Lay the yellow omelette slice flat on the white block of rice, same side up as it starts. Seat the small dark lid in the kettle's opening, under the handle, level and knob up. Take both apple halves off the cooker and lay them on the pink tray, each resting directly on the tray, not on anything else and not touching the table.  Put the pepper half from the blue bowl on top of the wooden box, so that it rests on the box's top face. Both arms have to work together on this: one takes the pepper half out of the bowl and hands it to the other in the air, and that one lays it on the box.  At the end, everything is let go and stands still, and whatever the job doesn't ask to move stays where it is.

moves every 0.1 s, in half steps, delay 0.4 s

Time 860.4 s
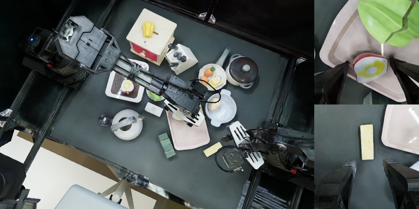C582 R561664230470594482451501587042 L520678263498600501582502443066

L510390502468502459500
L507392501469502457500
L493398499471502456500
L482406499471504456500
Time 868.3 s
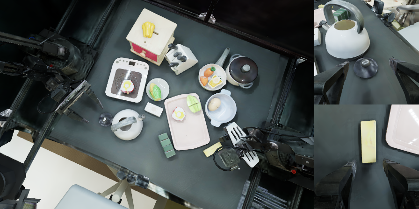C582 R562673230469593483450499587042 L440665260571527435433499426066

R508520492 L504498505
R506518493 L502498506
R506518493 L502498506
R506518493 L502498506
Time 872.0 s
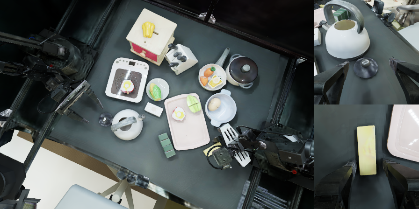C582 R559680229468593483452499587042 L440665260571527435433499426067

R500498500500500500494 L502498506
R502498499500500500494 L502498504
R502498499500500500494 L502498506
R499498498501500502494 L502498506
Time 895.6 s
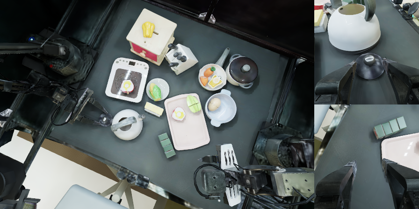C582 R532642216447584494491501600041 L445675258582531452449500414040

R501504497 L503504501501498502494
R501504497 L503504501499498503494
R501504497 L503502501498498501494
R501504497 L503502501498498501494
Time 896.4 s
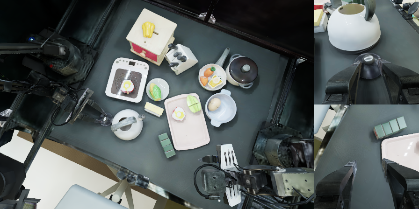C582 R532642216447584494491501600041 L445675258582531452449500414024

R502506499 L503504501501498502495
R501504497 L503504501499498503495
R501504497 L502486504501498502507
R501504497 L500470504
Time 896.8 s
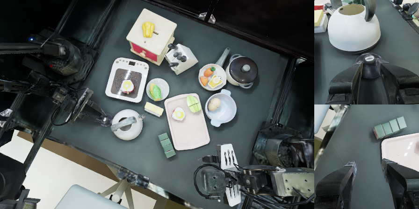C582 R532642216447584494491501600041 L445675258582531452449500414019

R501506497 L503450507498500501500
R501504497 L505440511498504501500
R501504497 L513434516501508502500
R501504497 L522434521501512502500
R501506497 L526452522501514502500
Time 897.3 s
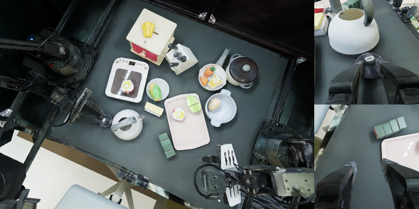C582 R532642216447584494491501600041 L445671257582531452449500414019

R501504497 L523470519501516502500
L518484512501520502500
R501504497 L515492509503522501500
R501506497 L513498510502522499500
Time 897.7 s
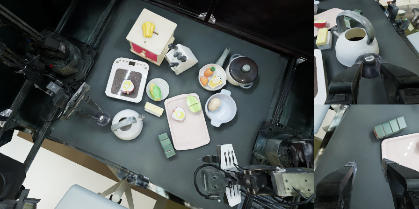C582 R532642216447584494491501600041 L447659259578531446444499417019

R501504497 L511500511502522499500
R501504497 L512498508503522501500
R502506499 L513502510503522501500
R501504497 L514502512503522501500
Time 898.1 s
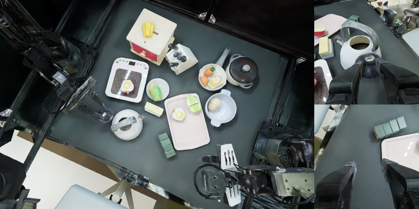C582 R532642216447584494491501600041 L451655262572531438435499424019

R502504499 L511502511504524500500
R501504497 L511504511504524500500
R501506497 L513500510504524498500
R501504497 L516498506502524499500
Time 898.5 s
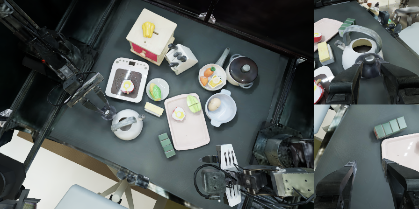C582 R532642216447584494491501600041 L454653264564530429426499433019

R502504499 L520498507500524500500
R502504499 L521498509501522502500
R502504499 L524496510501520502500
R502504499 L516498506501514502500
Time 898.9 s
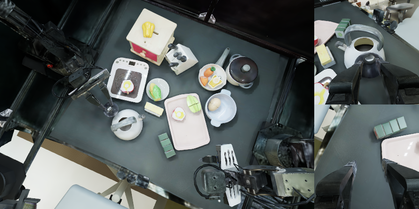C582 R532642216447584494491501600041 L456653267554531422418500443019

R502506499 L516498506500512500500
R502504499 L518498508500514500500
R502504499 L522498510501512502500
R501504497 L522498512501510502500
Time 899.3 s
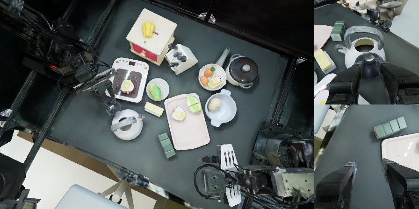C582 R532642216447584494491501600041 L458653268544532416411500454019

R502504499 L520500511499512503500
R502504499 L516498508498506501500
R502504499 L516500506
R502504499 L512500504
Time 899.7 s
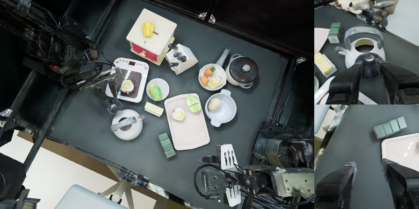C582 R532642216447584494491501600041 L459652269536532412407501462019

R500506500 L512500504
R502504499 L510500504
R502504499 L512500504
R502504499 L512500504
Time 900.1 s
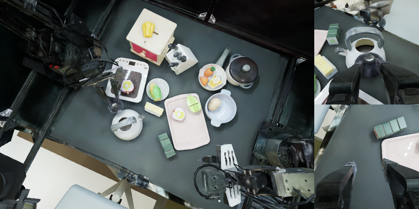C582 R532642216447584494491501600041 L460652270532532411406501466019

R500504500 L510500504
R501504497 L512500504
R502506499 L512500504
R502504499 L512502504
R502504499 L510500504
R502506499 L512502504
R502506499 L512500504
L512500504
R502504499 L512498504
R502504499 L512500504
R502504499 L512500504
R500504500 L512500504
R502506499 L512498504
R502504499 L512500504
R500504500 L512500504
L513498505
R501506497 L512500504
R502504499 L513500505
R502504499 L519502488
L527502471
R502504499 L531504455
L529504451
L529504455
R501504497 L523502473
L520504481
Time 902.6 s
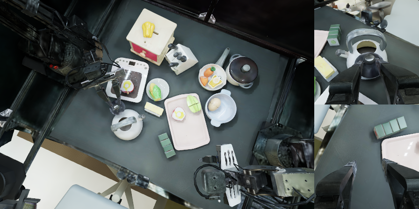C582 R532642216447584494491501600041 L462652267533531411406500465019

R502504499 L523506482
R501504497 L519504477
R499504498 L518504480
R502504499 L515504485
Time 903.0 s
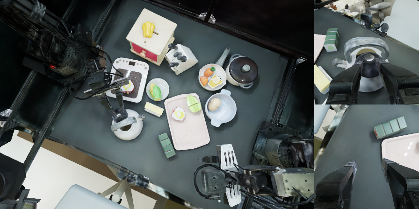C582 R532642216447584494491501600041 L465653260533531411406500466019

R501504497 L514506488
R501504497 L515506485
R502504499 L513510484
R501504497 L512508486
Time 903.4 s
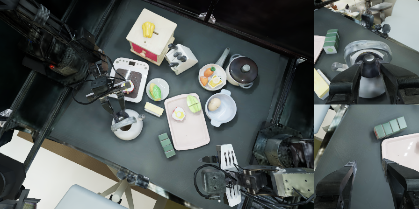C582 R532642216447584494491501600041 L466654257533532411406500465019

R501504497 L511504491
L510502494
R501504497 L509500496
R502504499 L508500494
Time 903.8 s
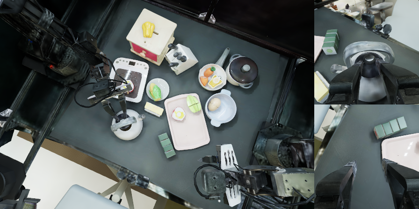C582 R532642216447584494491501600041 L467655256533532411406500465019

L509500496
R502504499 L509498496
L507500497
L507500497
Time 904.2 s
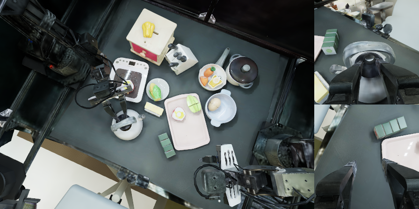C582 R533643215447584494491501600041 L468656255533532411406500465019

L509500496
L507500497
L507500497
L507500497
L507500497
L507500497
L507500497
L507500497
L509500496
L509498496
L509500496
L507500497
L507500497
L507498497
L507502497
L509500496
L507500497
L510504492
L510508487
L509506485
L510508487
L510512487
L511510489
L508504492
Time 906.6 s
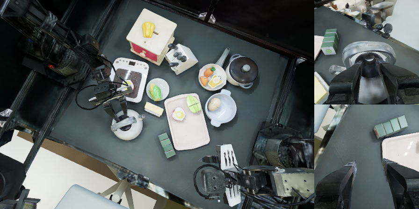C582 R533643215447585494490501600041 L468656254533532411406500465019

L508500494
L508500494
L507500497
L507502497
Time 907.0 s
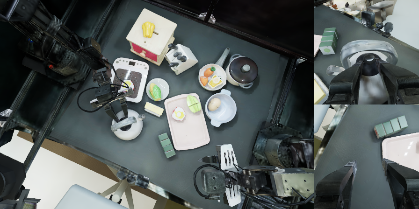C582 R533643215447585494490501600041 L468658253533532411406500465019

L506502498
L505502496
L507500495
L506502498
L507502497
L507502497
L505500496
L506502498
L505502496
L507500497
L505500496
L505500496
L507500497
L507500497
L507500495
L507500497
L507500497
L505500496
L505502496
L505502496
R510498487500494500500 L507500495500502500514
R522496474500488500500 L507500497500502500514
R540494455499478503500 L507500497500500500508
R552492442499472503500 L507500497
R549492445499474503500 L507500497
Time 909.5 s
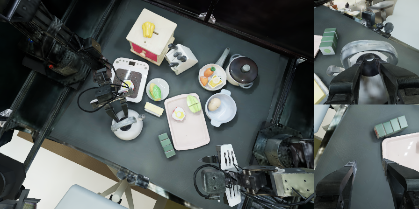C582 R533643215447585494490501600041 L468658253533532411406500465021

R552494444498474501500 L508500499
R556494442499472503500 L508502499
R557496439499470503500 L508502499
R559496439499470503500 L502500510
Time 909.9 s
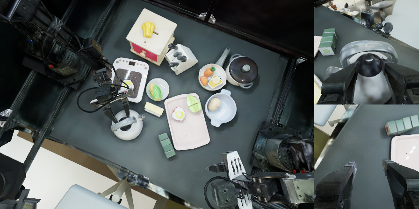C582 R539642208447584487478501598041 L468658253533532411406500466032

R559494439499470503500 L500496522
R548496450498476501500 L497494525
R540498460500482500500 L496488536
R533500469500486500500 L489486546
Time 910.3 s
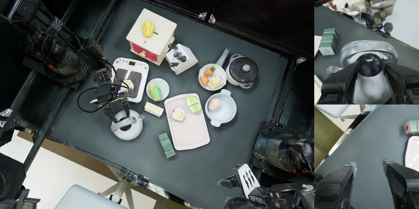C582 R548640197448583478462501592041 L468658253532532411406500466032

R522502480500490500500 L487480562
R512504493 L482474572
R504504500 L480474571
R503504501 L488484555510494492535
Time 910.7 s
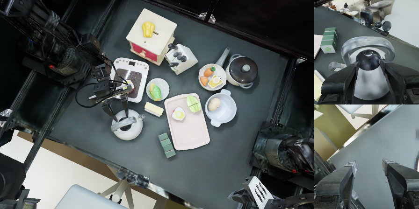C582 R556639189451582470449501586041 L467657257532532411406501467032

R503506501 L496492536518490480535
R503504501 L501498523525488472522
L506500519529486471505
L508500514531486470500
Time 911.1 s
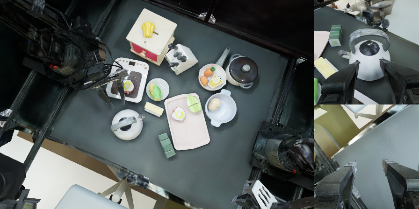C582 R558639187452581468446501584041 L464652269534532411406502465038

L508500514531488470500
R502504499 L511500517532488472500
L512500519532488474500
L513500521534486477500
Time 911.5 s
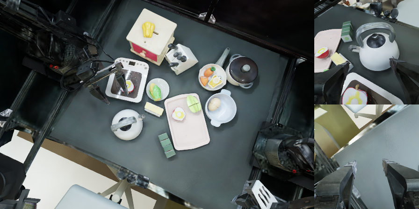C582 R558639187452582468446501584041 L464651273546538419411524461066

L514500522535486479500
L513504525540488486500
L515502526539486490500
L518498527541486500500
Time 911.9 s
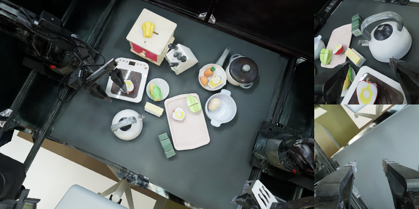C582 R558639187452582468446501584041 L465650276558543431421549464066

L520494526540484507500
L523488525532484510500
L516488513521490515500
L514490512519488525500
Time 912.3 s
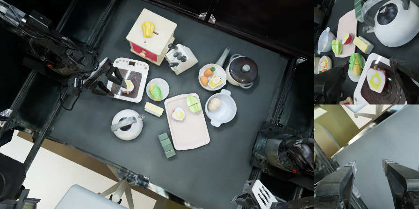C582 R558639187452582468446501584041 L465651281567553447428565474066

L514492512518484534500
L514492512520484537500
L512492508517486541500
L513494510516486543500
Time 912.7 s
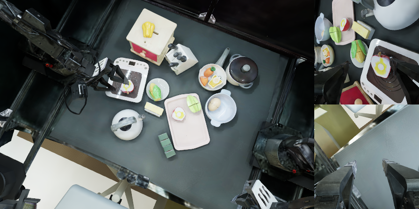C582 R558639187452582468446501584041 L467651285566566464426566485066

L512498508512488545500
L511500506510490546500
L508504503506490545500
L508504499501490545500
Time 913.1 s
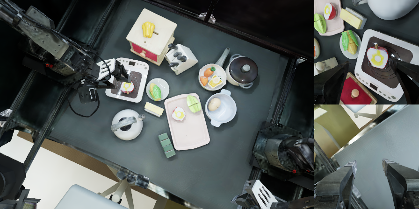C582 R558639187452582468446501584041 L468652287550583478414549487066

L508506499499492544500
L507506497496494543500
L507506497497496529500
L510504498497496514500
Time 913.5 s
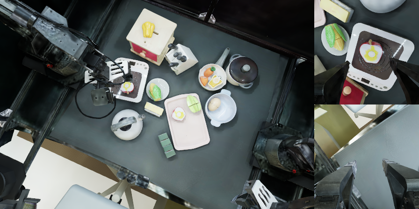C582 R558639187452582468446501584041 L467653289526595485404524486066

L509504496498498505500
L512506497498496505500
L513506499
L513500499
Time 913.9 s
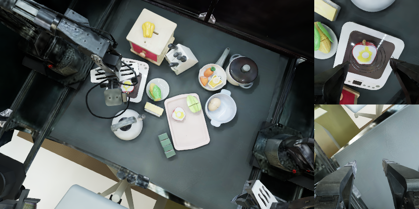C582 R558639187452582468446501584041 L467656289505599485401502484066

L513496499
L513494499
L511496500
L511494500
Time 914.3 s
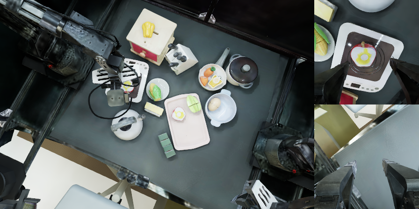C582 R558639187452582468446501584041 L467658288502599484401499484066

L513494499
L511496500
L511494500
L511494500
L511494500
L511494500
L511496500
L508494499
L504498498
L504496498
L504498500
L504498500
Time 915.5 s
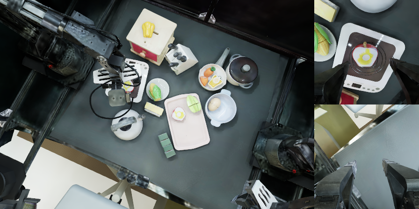C582 R558639187452582468446501584041 L468657288502599484401499483066

L504498500
L504498498
L504498500
L504498500
L504496498
L504498498
L504496500
L504498500
L503510503
L505524507
L506536508
L498542512
L495534509
L495530504
L494528502
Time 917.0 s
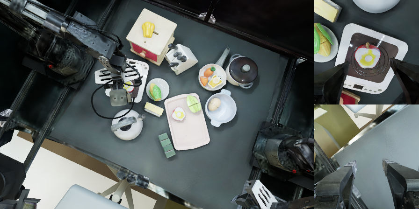C582 R558639187452582468446501584041 L469659289503599483401500483066

L494526502
L494520502
L494520500
L491520499
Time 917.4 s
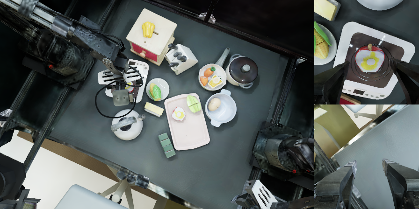C582 R558639187452582468446501584041 L470664289503599483402500483066

L493522499
L493518499
L492512501
L492508501
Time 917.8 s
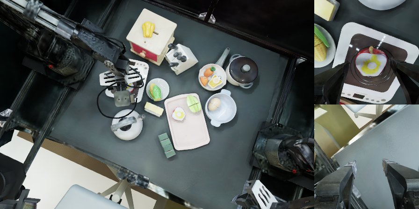C582 R558639187452582468446501584041 L470667289503599483402500482066

L492506501
L491506499
L494504500
L494504500
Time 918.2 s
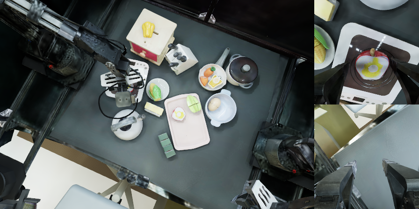C582 R558639187452582468446501584041 L470669289503599483402500482066

L492504501
L491504499
L492506501
L491506499
L492504501
L492506501
L492504501
L492504501
L494504500
L492504501
L492504501
L492504501
L492504501
L492506501
L492504501
L492506501
L492504501
L492504501
L492504501
L494504500501502502495
L492504501501502502495
L492504501501500502492
L492506501501500502492
L494504500501500502492
L494504500501500502492
L492504501501500502492
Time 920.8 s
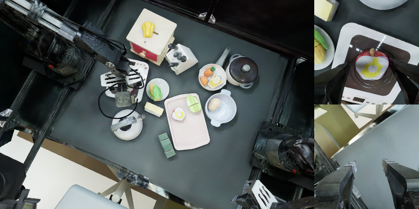C582 R558639187452582468446501584041 L470669289503599483402500482061

L494504500501500502492
L494504500501500502492
L492504501501500502492
L494504500501500502495
